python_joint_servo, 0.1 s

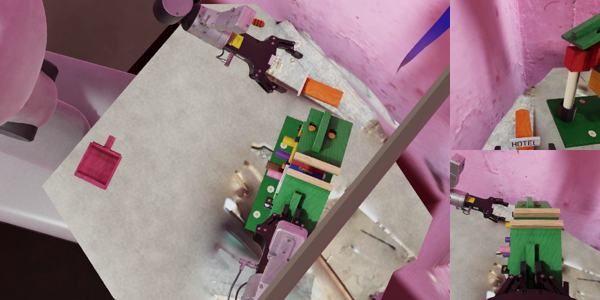R joints 86 42 -99 -63 65 2 60, 532 -82 223, 7 86 -51, 100 -8 0, 12. L joints 11 32 25 -104 -29 8 20, 461 204 45, 93 -13 -34, -14 -99 -2, 68. Camera 459 -202 1343, -5 17 -98, 96 29 0
right.servo_j([1.507, 0.735, -1.723, -1.096, 1.137, 0.033, 1.054])
right.gripper.move(0.012)
left.servo_j([0.187, 0.559, 0.431, -1.813, -0.512, 0.136, 0.351])
left.gripper.move(0.068)

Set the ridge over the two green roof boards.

right.servo_j([1.504, 0.720, -1.721, -1.091, 1.141, 0.035, 1.043])
right.gripper.move(0.000)
left.gripper.move(0.069)
